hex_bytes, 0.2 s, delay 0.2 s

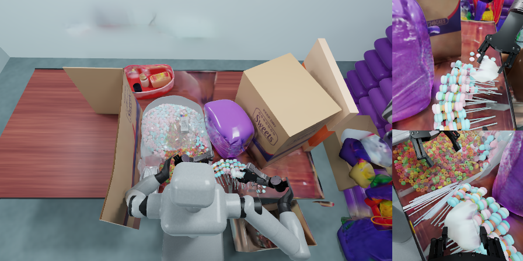R 303 1290 391, -65 64 40, 52 0 85, 53. L 127 1285 450, 76 64 12, 17 -2 -98, 71. Camera 1467, 1 87 48, 100 -2 0

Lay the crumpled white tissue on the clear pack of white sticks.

8B57D58DD8C580974E76C83D84F8226C1801908000
